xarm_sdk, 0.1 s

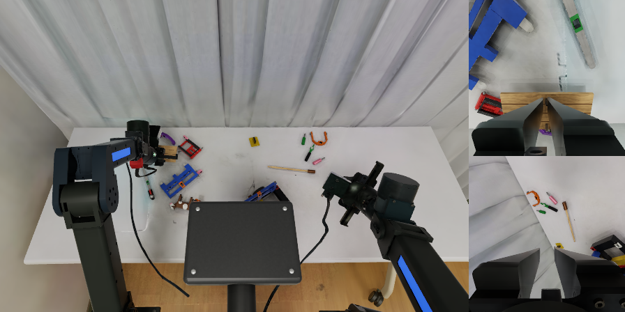R 338 -274 212, 76 12 -64, -62 40 -67, 19. L 496 284 46, 41 -3 -91, 8 100 0, 5. Camera 21 13 852, 52 1 -85, 2 -100 0
right.set_servo_cartesian([338.1, -274.5, 211.7, -133.6, 22.4, -101.2])
right.set_gripper_position(191)
left.set_servo_cartesian([496.3, 284.4, 45.7, -179.8, 24.4, 175.8])
left.set_gripper_position(47)

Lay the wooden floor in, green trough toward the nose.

right.set_servo_cartesian([340.8, -268.6, 211.7, -133.3, 25.7, -98.9])
right.set_gripper_position(317)
left.set_servo_cartesian([493.8, 276.1, 51.1, -175.7, 24.4, 175.3])
left.set_gripper_position(0)
